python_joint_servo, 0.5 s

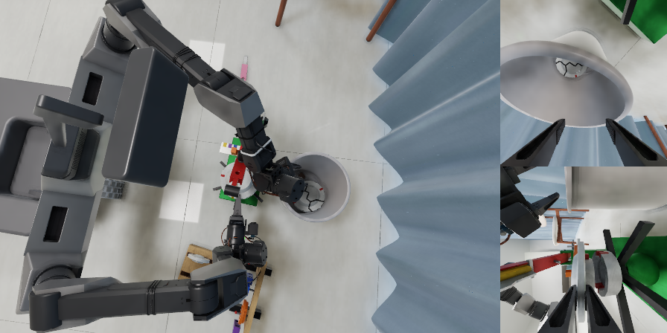R joints 14 147 -75 -38 71 23, 323 -60 226, -8 98 -16, -1 -16 -99, 10. L joints -40 149 -128 -1 54 143, 509 37 276, 65 25 -72, -44 89 -9, 54. Camera 365 -89 1080, -2 16 -99, 99 15 0
right.servo_j([0.244, 2.563, -1.302, -0.663, 1.240, 0.397])
right.gripper.move(0.010)
left.servo_j([-0.699, 2.598, -2.226, -0.010, 0.939, 2.503])
left.gripper.move(0.054)

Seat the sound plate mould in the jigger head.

right.servo_j([0.246, 2.604, -1.361, -0.649, 1.228, 0.399])
right.gripper.move(0.000)
